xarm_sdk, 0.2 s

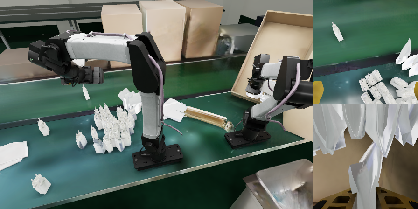R 218 -381 107, 42 -53 -74, -46 58 -67, 15. L 265 442 263, 72 -14 -68, -18 -98 1, 94. Camera -361 305 613, 74 -19 -65, -24 -97 0
right.set_servo_cartesian([218.1, -380.6, 107.2, -137.6, 0.1, -141.5])
right.set_gripper_position(132)
left.set_servo_cartesian([265.1, 442.0, 262.9, 178.9, -47.4, -9.3])
left.set_gripper_position(850)

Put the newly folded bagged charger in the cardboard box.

right.set_servo_cartesian([221.7, -379.8, 99.6, -139.2, -0.3, -140.1])
right.set_gripper_position(0)
left.set_servo_cartesian([265.4, 441.8, 262.8, 178.8, -47.3, -9.3])
